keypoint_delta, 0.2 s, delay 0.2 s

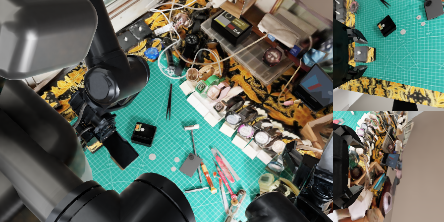R 337 858 338, 36 57 74, 89 2 -45, 107. L -179 949 419, -14 98 16, -74 0 -68, 71. Camera 1011, 0 89 46, 100 0 0

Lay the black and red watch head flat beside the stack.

L506466524510502479497501504
